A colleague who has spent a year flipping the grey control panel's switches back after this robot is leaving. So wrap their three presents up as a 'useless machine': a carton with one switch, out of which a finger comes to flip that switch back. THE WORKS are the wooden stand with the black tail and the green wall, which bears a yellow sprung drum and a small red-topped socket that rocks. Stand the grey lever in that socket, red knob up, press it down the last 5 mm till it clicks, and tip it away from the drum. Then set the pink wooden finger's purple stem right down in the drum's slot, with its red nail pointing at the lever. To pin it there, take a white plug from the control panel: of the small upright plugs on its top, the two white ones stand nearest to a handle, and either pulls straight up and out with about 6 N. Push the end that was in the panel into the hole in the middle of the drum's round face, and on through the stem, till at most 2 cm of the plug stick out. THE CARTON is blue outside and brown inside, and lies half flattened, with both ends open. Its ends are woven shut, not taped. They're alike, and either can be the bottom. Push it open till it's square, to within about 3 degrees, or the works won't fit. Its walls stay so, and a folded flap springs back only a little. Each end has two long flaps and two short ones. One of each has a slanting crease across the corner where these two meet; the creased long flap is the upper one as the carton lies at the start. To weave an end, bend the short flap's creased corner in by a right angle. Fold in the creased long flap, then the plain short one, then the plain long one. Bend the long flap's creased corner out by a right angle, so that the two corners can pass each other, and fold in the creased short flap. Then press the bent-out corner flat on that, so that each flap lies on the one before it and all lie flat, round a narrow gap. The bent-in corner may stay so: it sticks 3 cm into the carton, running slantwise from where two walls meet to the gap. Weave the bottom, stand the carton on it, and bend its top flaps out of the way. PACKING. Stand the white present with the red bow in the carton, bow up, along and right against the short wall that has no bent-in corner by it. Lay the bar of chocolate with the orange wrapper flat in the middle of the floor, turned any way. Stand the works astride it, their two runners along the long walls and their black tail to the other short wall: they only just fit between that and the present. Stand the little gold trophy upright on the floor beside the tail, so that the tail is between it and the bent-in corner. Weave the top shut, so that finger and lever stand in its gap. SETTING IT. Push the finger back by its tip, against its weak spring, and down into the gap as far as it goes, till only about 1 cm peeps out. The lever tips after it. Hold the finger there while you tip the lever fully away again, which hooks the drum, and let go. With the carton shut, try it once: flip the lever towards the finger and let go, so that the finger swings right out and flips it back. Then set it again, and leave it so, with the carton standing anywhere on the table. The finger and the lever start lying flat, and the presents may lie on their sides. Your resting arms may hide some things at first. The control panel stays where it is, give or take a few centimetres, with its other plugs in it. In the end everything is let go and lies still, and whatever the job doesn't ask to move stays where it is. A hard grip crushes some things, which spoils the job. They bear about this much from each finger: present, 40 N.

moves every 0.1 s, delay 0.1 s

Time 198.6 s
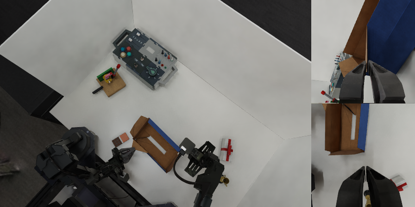C578 R540749245476595519563501578000 L476778253577529556505586449002

L514505523503500500498
L515505525
L514505526
L513505524
L512506523
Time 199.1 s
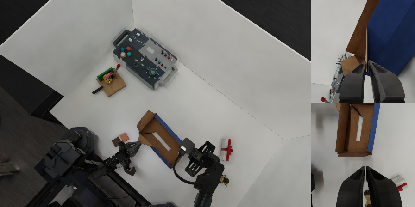C578 R540749245476595519563501578000 L484778261577527557506586450002

L506506517
L502506510
L499506505501500502514
L497506504501500502512
L497505504502500502509
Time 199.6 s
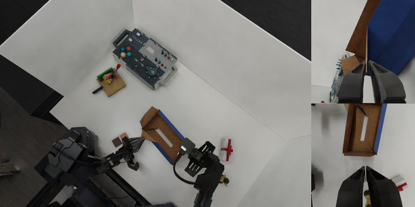C578 R540749245476595519563501578000 L487778265577527557506587450008

L497505503
L497505503
L497503502
L485497492
L471492481
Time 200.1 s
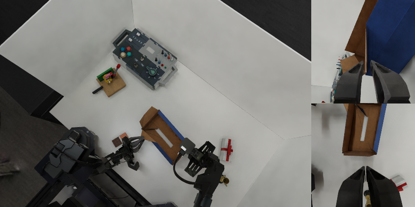C578 R540749245476595519563501578000 L486779266577528558505587452011

L477491481
L489494488
L496498500
L498498501
hold
